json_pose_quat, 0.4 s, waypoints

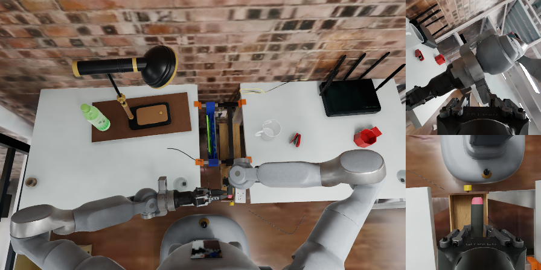R 296 -124 -2, 1 6 -100, 8 100 6, 25. L 241 -79 210, 6 -100 7, -50 3 87, 32. Camera 168 5 1148, 31 -1 -95, -4 -100 0
{"right": {"position": [0.296, -0.124, -0.002], "rotation": [0.004, 0.040, 0.999, 0.028], "gripper": 0.025}, "left": {"position": [0.241, -0.079, 0.210], "rotation": [0.700, 0.664, -0.156, 0.210], "gripper": 0.032}}

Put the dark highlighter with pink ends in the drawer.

{"right": {"position": [0.298, -0.125, -0.040], "rotation": [0.016, 0.040, 0.999, 0.028], "gripper": 0.000}, "left": {"gripper": 0.033}}
